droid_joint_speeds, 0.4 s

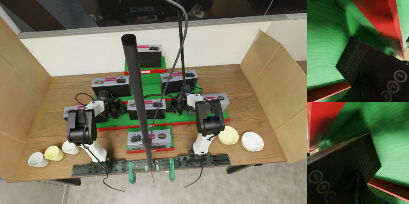R joints 3 98 53 -31 -42 37, 317 -122 78, 15 68 -72, -43 -61 -67, 0. L joints -1 97 53 -29 41 -40, 329 140 81, 22 -65 -73, 47 -58 66, 0. Camera -188 -26 972, 54 -1 -84, -6 -100 -3

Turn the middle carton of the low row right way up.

[-0.03, -0.10, -0.01, -0.01, -0.07, -0.02, 1.00, 0.05, -0.09, 0.00, -0.03, 0.04, 0.05, 1.00]
